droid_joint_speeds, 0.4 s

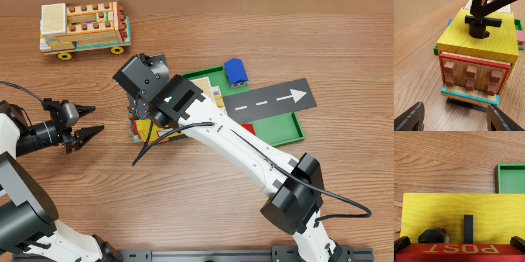R joints 51 124 122 -61 17 33, 372 120 196, 51 14 -85, 23 -97 -2, 83. L joints 33 107 69 -67 70 106, 332 276 159, 44 -84 -32, -89 -46 -1, 53. Camera 31 40 899, 34 -1 -94, -2 -100 0

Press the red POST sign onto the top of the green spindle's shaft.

[0.00, 0.02, 0.03, -0.02, -0.01, -0.01, 0.55, 0.00, 0.00, 0.00, 0.00, 0.00, 0.00, 0.42]
